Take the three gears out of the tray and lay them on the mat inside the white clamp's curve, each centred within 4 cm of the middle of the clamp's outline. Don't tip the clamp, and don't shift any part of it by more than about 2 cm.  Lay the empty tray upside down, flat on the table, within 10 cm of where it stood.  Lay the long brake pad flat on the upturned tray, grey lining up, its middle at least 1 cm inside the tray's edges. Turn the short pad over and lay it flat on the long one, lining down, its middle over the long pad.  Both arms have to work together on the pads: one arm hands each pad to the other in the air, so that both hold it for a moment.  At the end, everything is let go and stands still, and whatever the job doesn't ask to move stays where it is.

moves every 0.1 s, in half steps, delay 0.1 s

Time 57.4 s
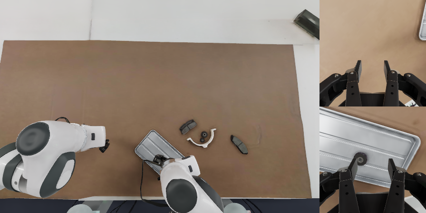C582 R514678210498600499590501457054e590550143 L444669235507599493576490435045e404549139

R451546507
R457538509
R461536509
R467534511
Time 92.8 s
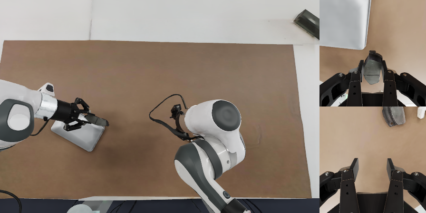C582 R522668252478598497528504404050e591554160 L428669257544588483534501594035e401554160

R590538488509450477500 L407514458502514501490
R590542488509452477500 L409520459502514501490
R583548488510454480500 L412530462502514501490
R573548491509460484500 L420534465500512500490
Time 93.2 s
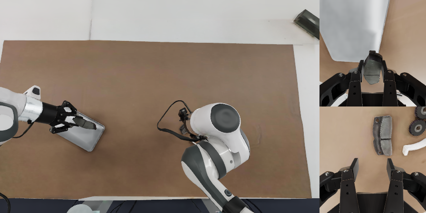C582 R535675250491600496550501414050e592554160 L413672254542589482538500592035e398554161

R551536497507470490500 L442530471500510500490
R536534501507478493500 L457536474498508499490
R525532506507484497500 L469536478499508502490
R520532507507486497500 L472538480499506502490
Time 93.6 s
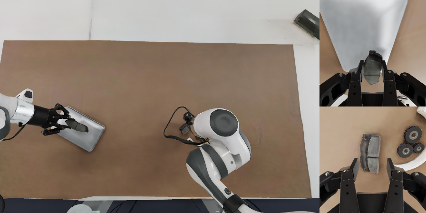C582 R543682248498600497561499421050e592554160 L404676252542589481541500591035e396555162

R515528510506488499500 L477532484
R509528511506490499500 L480530486
R504528515504492501500 L485528487
R501528516504494501500 L487526488
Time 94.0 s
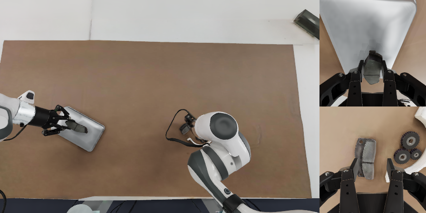C582 R545685247499600498563498423050e592554160 L402680251542588479541501591035e395556164

R500530517504494501500 L489526487
R500530517504494501500 L490526486
R499530519503494502500 L492526487
R499526519503496502500 L493520485
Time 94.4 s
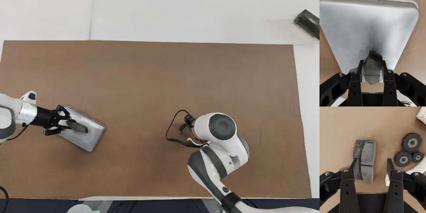C582 R546687247499600498564499423050e592555162 L401683251542588479542502591035e395557166

R499520519504496501500 L493514485
R499518519504494501500 L495510487
R498514516504494501500 L495508487
R498512516504494501500 L495506487
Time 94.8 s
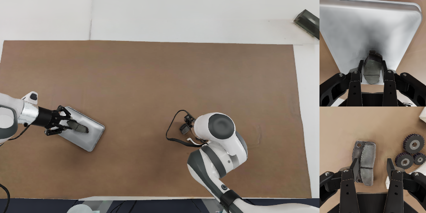C582 R546689247499600498564499423050e592555163 L401685251542588479542502591035e394557167

R498512516504496501500 L495506487
R498512516503496502500 L495506487
R498512516503496502500 L495506487
R498512516503496502500 L495506487
R498512516503496502500 L495506487
R497512518503496502500 L497502490
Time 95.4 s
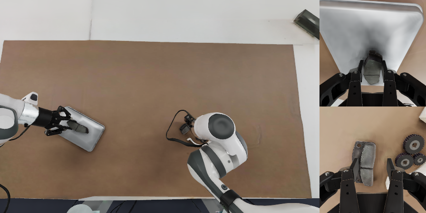C582 R546689247499600498564499423050e592555163 L400686250541589479542501591035e394557167

R498510513 L500498493
R497508510 L501494496
R497504508 L502494497
R495502507 L502494497
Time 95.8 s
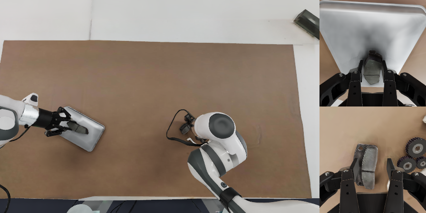C582 R546690248499600499564500423050e592556164 L400686250541589479543501590035e394557167

R495500507 L502494497
R495500507 L502494497
R495502507 L502494497
R495502507 L501494496
R495502507 L499494494
R495502507 L498494496
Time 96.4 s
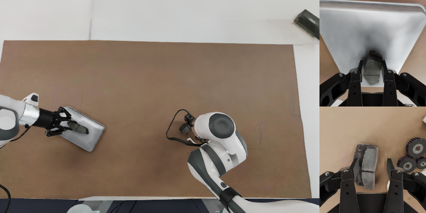C582 R546690248499600499564500423050e592556164 L400686250541589479543501590035e394557167

R495502507 L500494497
R495502507 L500494497
R497500505 L501496498
R497500505
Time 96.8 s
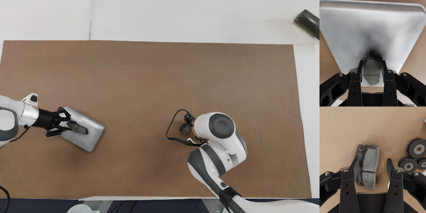C582 R546690249498600499565500424050e592556164 L400686250541589480543501590035e394557166

R497498505
R497498505
R497498505
R497498505501498498460 L500498497500500500524
R497498505501498498460 L500498497500500500524
R498498503501498498460 L498500499500500500524
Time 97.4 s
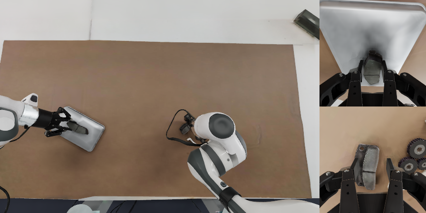C582 R546690249499600499565500424041e592556164 L400686250541589480543501590039e394557166

R498498503500500500467 L500500500500500500516
R499498502500500500475 L498496499
R499498502500500500475 L497490498
R499486502500500500475 L496480499
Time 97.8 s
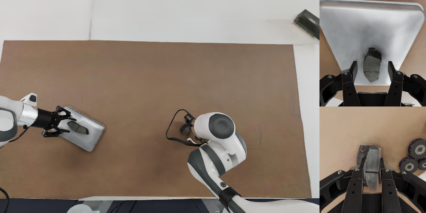C582 R546690249498600499565501424025e592556164 L400685250541589480543500590059e395557165

R498474503 L493472500
R492450504500500503490 L496472499498500496500
R487426505500500507490 L498474499
R473408503499498519490 L509466501501500488517
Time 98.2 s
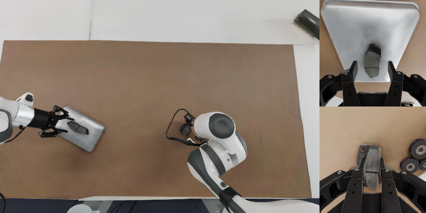C582 R545689250498600500566501425025e592556163 L399681250541589481543499590059e395556163

R461398499497498532490 L520456502504500481517
R452400498496498544490 L540442506509500470516
R448408497497498549490 L556430511514498460500
R440418499497498552490 L569430510514498456500
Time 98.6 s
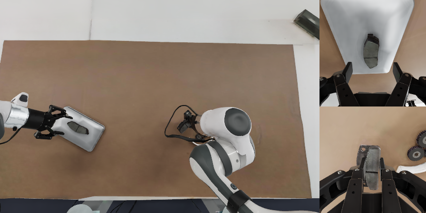C582 R540678252482598500566512426025e593554159 L402675250547586483544493590076e395554160

R434426499498498555490 L577432509515498454500
R427432499496496556490 L585440509515498454500
R423434501498496558490 L589444507517498456500
R418434505498496558490 L590448508517498456500
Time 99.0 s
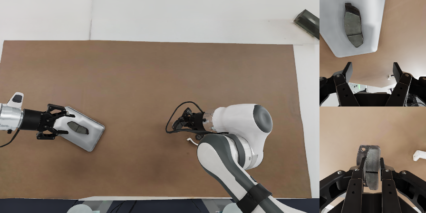C582 R531671254456590499561529426025e595553157 L412665251565576490541477588076e396553156

R414436507498496558490 L590448508517496456500
R410440509497496559490 L592448509517496456500
R406444514497494562490 L592450509517496456500
R404450520497494562490 L593450510517498456500
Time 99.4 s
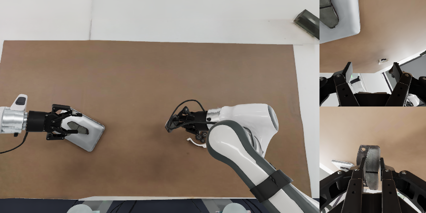C582 R519663254431572498551547428025e595553159 L427656252580559497533460585076e397552154

R404452525497494562490 L593452510517498456500
R403452526497496562490 L595454511516496457500
R400450527499496563490 L597454513516496457500
R400450527498496565490 L597456513517496456500
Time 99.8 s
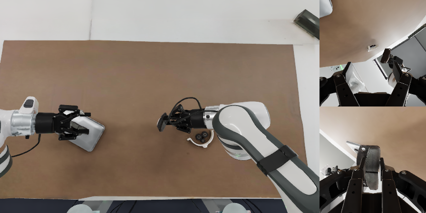C582 R509660256416554496540557428025e595556165 L439651252590544501525448582076e398552154

R400448527499496566490 L596458514517498456500
R401448528499496566490 L594462516515496454500
R403448529499496566490 L594468520515496454500
R400450529500498562490 L596476524515496454500
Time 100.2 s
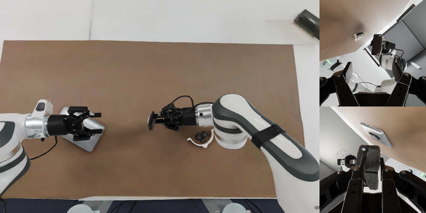C582 R497657257404528493524566429025e594562175 L453644252597525504513437577076e399552155

R402450531500498554490 L593484528513498458500
R424454527501500540490 L566494528509498467500
R437454523501500530490 L558498529506498475500
R448450522501502523490 L553498533505496479500
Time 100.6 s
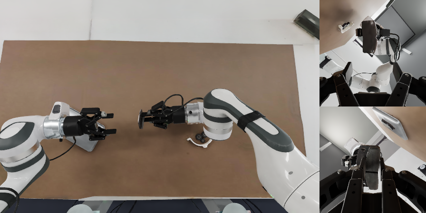C582 R486656258401509491512569429025e593569184 L465641251599509505503431572076e400554159

R453448518500502520490 L553494533504496481500
R461450514500502517490 L541496532502496484500
R470456511500502514490 L537498534501498488500
R476462510500502514490 L532500535500496490500
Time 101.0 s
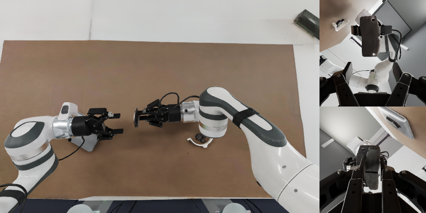C582 R482654260401505491510570429025e592571187 L471640251600504505499430571076e401554161

R477464511498502513490 L533502536500496490500
R477464511498504513490 L532504538500496493500
R477464511498502513490 L532506538500496493500
R477464508499502512490 L526506539500496493500
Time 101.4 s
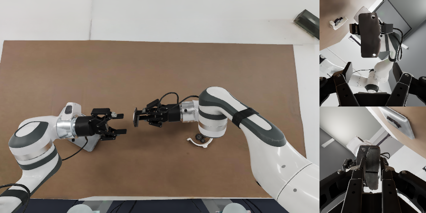C582 R481654260400505491509570429025e592571187 L475639251600503504499430571076e401554161

R477464508501502513490 L528506540500494493500
R479464509499502512490 L528508540500494493500
R479464509499502512490 L525508537499494494500
R479464509499502512490 L520506537499496494500
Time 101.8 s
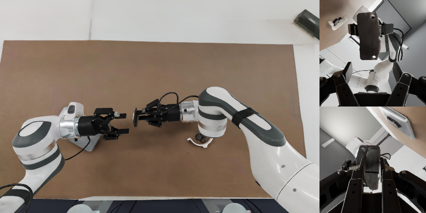C582 R481654260400504491509570429025e592571187 L477639251600503505499429571076e402555161

R480464508499502512490 L515506538499496494500
R480464508499502512490 L512504538499496492500
R483470507499502512490 L512506538499496492500
R487474505500502510490 L512506538499496492500
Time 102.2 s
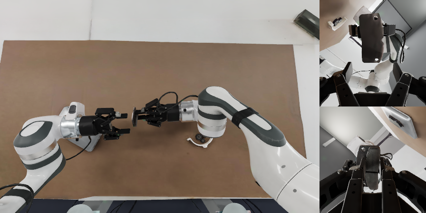C582 R480653260400503492508570429025e592571187 L478639251600503504499429571076e402555161

R488476506499502509490 L513506537499496492500
R489476505499502509490 L512504535499496492500
R489476505499502509490 L512504535500496493500
R488476503499502509490 L512504535500496493500
R488478503499500509490 L512504535500496493500
R488478503499500509490 L512504535499496492500
R488478503499500509490 L512504535497496493500
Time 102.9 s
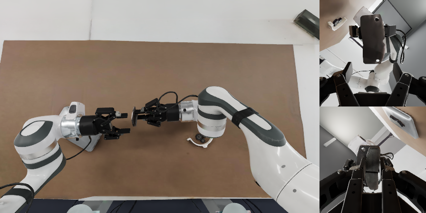C582 R480653261400503492508570429025e591572187 L478640252600503505498429571076e402555162

R488476503500500510490 L511506530499496494500
R488476503500500510490 L509506526499496494500
R490480503500502507490 L508506523499496494500
R492484504 L508506523
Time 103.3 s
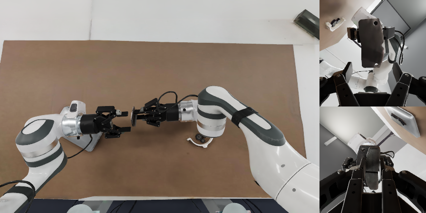C582 R479652261400501492507570429025e591572187 L478639253600502505498429571076e402555163

R495486504 L508506523
R495486504 L506506522
R495486504 L506506522
R495486504 L506506522
R495486504 L506506522
R494488501 L506506522
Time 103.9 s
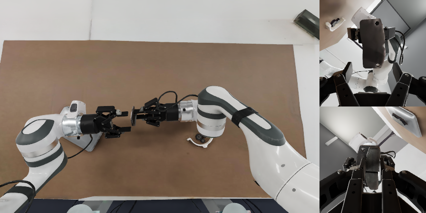C582 R479651261400501492506570429025e591572187 L478639253600501505497429571076e402555163

R497492500 L506506519
R498494499 L504506515
L500504510
L499500504
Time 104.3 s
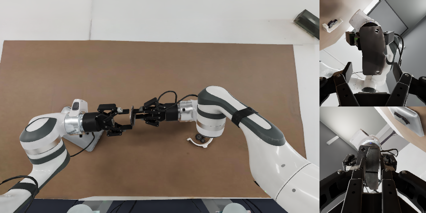C582 R478650261400499493505570429025e591572187 L479640256600500506495430571076e402556166

L497496500
L498494499
L500494497
L498494496
L498496496
L498496496500500500460
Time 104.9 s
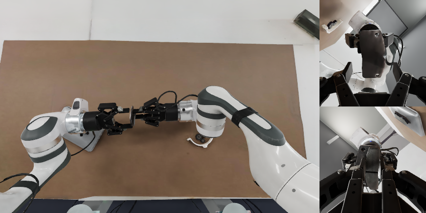C582 R478650261400499493505570429025e591572187 L479641256600499507495430571076e402557167

L498496496500500500460
L498496496500500500460
L498496496500500500460
L499496494499500502460
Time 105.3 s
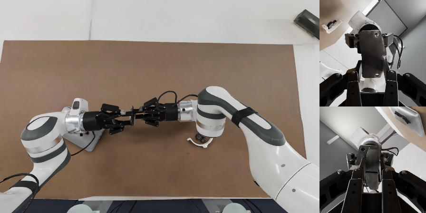C582 R478650261400499493504570429025e591572187 L479641256600499507495430571042e402557166

L499496494499500502460
L499496494499500502460
L499496494
L499496494
L499496494
L499496494
L499496494
L499498494
L499498494
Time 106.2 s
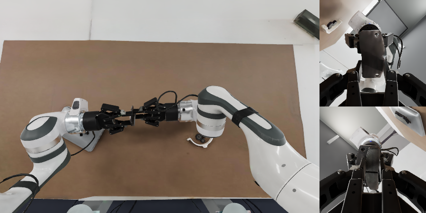C582 R478649261400499493504570429025e591572187 L479640257600500507495430571042e402557166

L498498496
L498500496
L498500496
L498500496
L498500496
L498500496
L498500496
L498500496
L498500496
R502504501 L498500496
R502504501
R503504502
R503504502
R503504502
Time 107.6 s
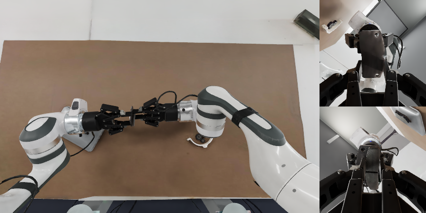C582 R478649261400498492504570429025e591572187 L479640256600500507495430571042e402556165

R503504502
R503504502
R503504502501500498522
R503504502501500498522
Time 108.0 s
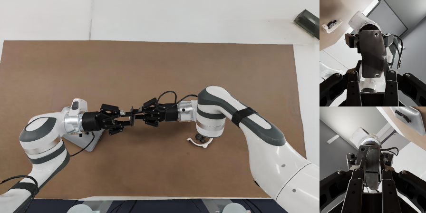C582 R478649261400498492504570429025e591572187 L479640256600500507495430571042e402556165

R503504502501500498522
R502502501501500498513
R495500497 L500496503
R493498493 L501494506
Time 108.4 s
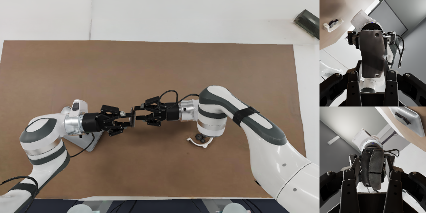C582 R479650262400499493504570429046e592572187 L479641255600500507495431573042e402556165

R493498493 L501496506
R493498493 L501496506
R493498493 L501498506
R493498493 L501498506
R493498493 L501498506
R493498493 L501498506
R495500494 L501498506
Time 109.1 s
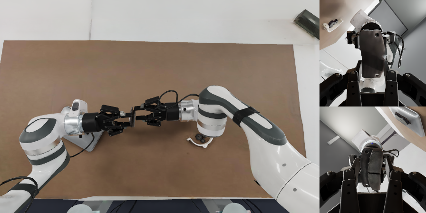C582 R479650262400499493504570429046e592572187 L479640255600500507495431572042e402556165

R497500498 L501498506
R506500499 L499498504
R512500501 L499498504
R535500503 L485502504
R558498505 L470504501503500502490
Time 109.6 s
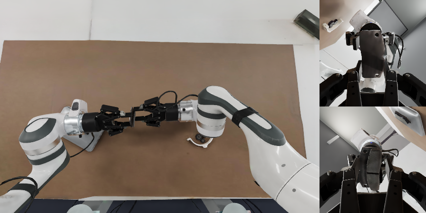C582 R479650261400499493504570429046e592572187 L479640255600500507495431572042e402556165

R584490503500498500540 L448508497502500511490
R598480497500496500540 L430512494499498519490
R601466489500496500540 L421514490495496531490
R596452485498496499528 L419518486490494542490
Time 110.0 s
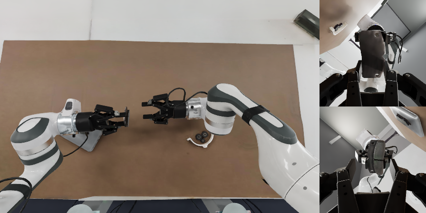C582 R488648265400498494502571429066e595570186 L472642256600507507500430572042e401555163

R587440481498496496516 L422520481488492551490
R580430478496494495500 L426520479489490553490
R572424475496494495500 L427522478489490553490
R568422477495494497500 L426526476487490552490
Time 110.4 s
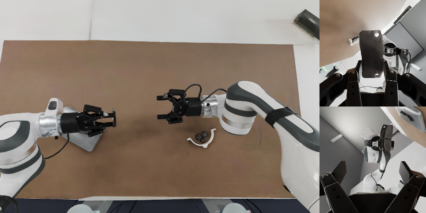C582 R500637266400497495502572430088e599564180 L458646255593536509517437576042e402552152

R563422477495494497500 L425532478487490552490
R562422478495496497500 L425536481487490552490
R557428479495496497500 L425538481488490551490
R552432478493496495500 L428538480490490552490
